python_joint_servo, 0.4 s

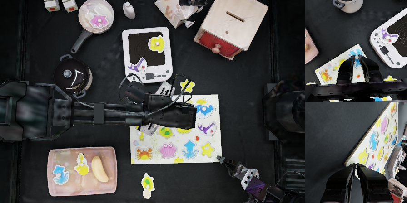R joints 66 12 50 -62 56 59, -152 -228 24, 39 63 -68, 36 57 74, 0. L joints -2 49 -33 9 105 -153, 20 23 49, 18 52 -84, 89 -44 -8, 9. Camera -12 3 677, 7 -2 -100, 1 -100 2
right.servo_j([1.150, 0.203, 0.879, -1.074, 0.985, 1.038])
right.gripper.move(0.000)
left.servo_j([-0.027, 0.850, -0.572, 0.158, 1.837, -2.664])
left.gripper.move(0.009)

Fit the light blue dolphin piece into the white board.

right.servo_j([1.148, 0.214, 0.883, -1.050, 0.968, 1.028])
left.servo_j([-0.030, 0.865, -0.582, 0.158, 1.845, -2.664])
left.gripper.move(0.000)
